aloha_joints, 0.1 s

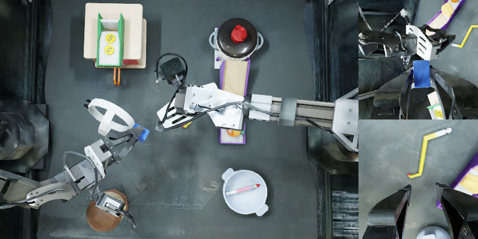R joints -10 21 -2 0 70 54, 67 -28 96, 1 0 -100, 46 -89 0, 33. L joints -26 -16 42 79 52 -19, 6 85 246, 49 -78 -38, -26 28 -92, 22. Camera -3 1 854, 6 -1 -100, 0 -100 1
[-0.451, -0.282, 0.731, 1.381, 0.914, -0.339, 0.36, -0.170, 0.362, -0.031, -0.008, 1.217, 0.946, 0.54]

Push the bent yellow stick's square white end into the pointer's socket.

[-0.451, -0.282, 0.731, 1.381, 0.914, -0.339, 0.00, -0.254, 0.425, -0.121, 0.003, 1.246, 1.002, 0.56]
